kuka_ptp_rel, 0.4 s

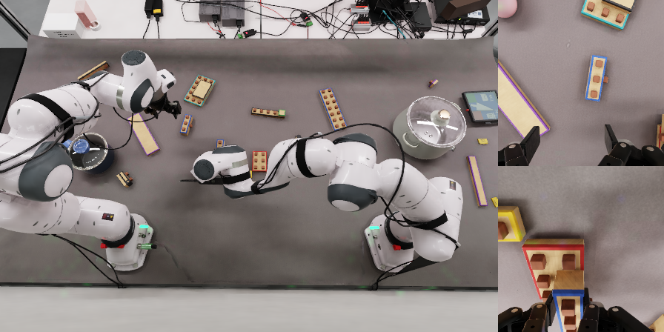R joints 69 53 4 -77 -44 129 -79, 321 170 44, 50 -3 -87, 2 100 -2, 32. L joints -7 -6 -12 -142 -1 136 -17, 438 377 174, 0 0 -100, -3 -100 0, 76. Camera -154 26 1214, 34 1 -94, 1 -100 -1

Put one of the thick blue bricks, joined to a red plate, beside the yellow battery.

R: PTP_REL {A1 0.06, A2 -0.04, A3 -0.02, A4 -0.04, A5 0.03, A6 -0.03, A7 0.01}
R: GRIP(0.0)
L: GRIP(75.3)
